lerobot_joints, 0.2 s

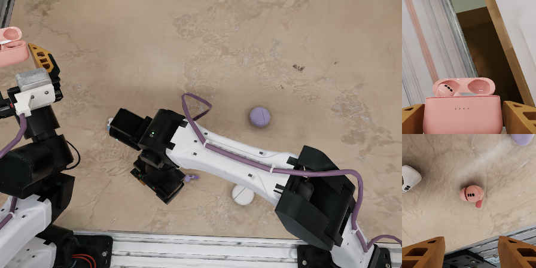R joints 64 125 102 -63 -20 103, 137 114 55, -28 19 -94, -62 -79 2, 43. L joints -15 58 14 75 -35 38, 295 329 318, 82 39 42, 53 -79 -31, 60. Camera 18 16 802, 31 0 -95, 4 -100 1
{"right_j1.pos": 64.4, "right_j2.pos": 125.2, "right_j3.pos": 101.8, "right_j4.pos": -63.0, "right_j5.pos": -19.9, "right_j6.pos": 102.6, "right_grip.pos": 46, "left_j1.pos": -14.6, "left_j2.pos": 57.9, "left_j3.pos": 13.9, "left_j4.pos": 74.6, "left_j5.pos": -35.4, "left_j6.pos": 37.7, "left_grip.pos": 65}

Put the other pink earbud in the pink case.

{"right_j1.pos": 64.2, "right_j2.pos": 125.1, "right_j3.pos": 101.7, "right_j4.pos": -62.7, "right_j5.pos": -19.6, "right_j6.pos": 102.1, "right_grip.pos": 46, "left_j1.pos": -14.6, "left_j2.pos": 57.9, "left_j3.pos": 13.9, "left_j4.pos": 74.6, "left_j5.pos": -35.4, "left_j6.pos": 37.7, "left_grip.pos": 58}
